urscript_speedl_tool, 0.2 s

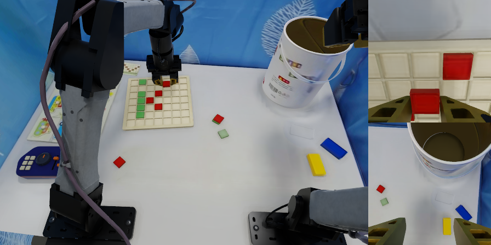R 289 253 344, 0 90 45, 100 1 -4, 44. L -66 523 509, 0 100 4, 100 0 5, 23. Camera 554, -1 83 55, 100 1 0

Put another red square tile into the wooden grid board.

speedl(in_tool([0.000, 0.000, 0.000, 0.00, 0.00, 0.00]), a=5) # right
rq_move(133) # right
speedl(in_tool([0.003, 0.001, 0.012, 0.00, 0.00, 0.00]), a=5) # left
rq_move(201) # left
